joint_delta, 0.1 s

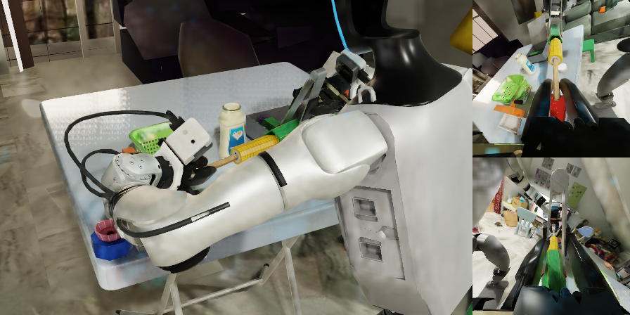R joints -14 -60 1 2 57 -28 80, 218 -130 196, 9 100 2, 91 -9 41, 34. L joints -51 68 -51 9 -43 -31 -55, 267 66 140, 5 -94 -35, -91 11 -41, 9. Camera -261 594 571, 58 -66 -48, -75 -66 0

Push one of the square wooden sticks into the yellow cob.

R505486501513513487503466 L507509506518484485482491
